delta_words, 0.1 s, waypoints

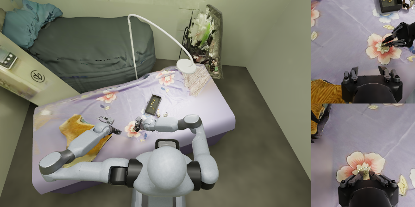R -187 1426 587, -50 83 25, 50 4 86, 17. L -307 1323 522, 17 93 34, 89 0 -45, 61. Camera 1439, 0 86 51, 100 -1 0

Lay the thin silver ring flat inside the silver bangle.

R down 2 near 1 ccw 1 tipright 1 open 13 L right 0 tipaway 0 open 2
